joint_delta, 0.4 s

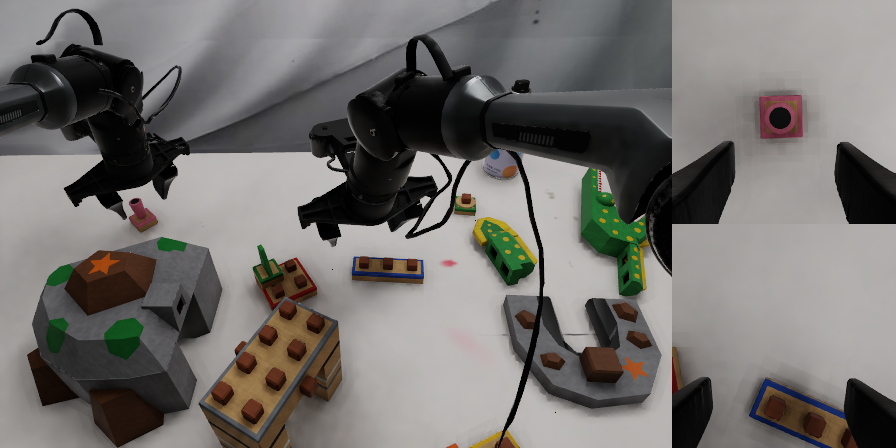R joints 34 126 -102 -11 50 23, 450 -28 71, 34 10 -93, 29 -96 1, 75. L joints -8 139 -117 16 62 -55, 533 295 65, 25 24 -94, 68 -73 -1, 57. Camera 27 -15 471, 73 4 -68, 0 -100 -5

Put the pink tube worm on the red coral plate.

R500500500500500500501 L504514488505501491498
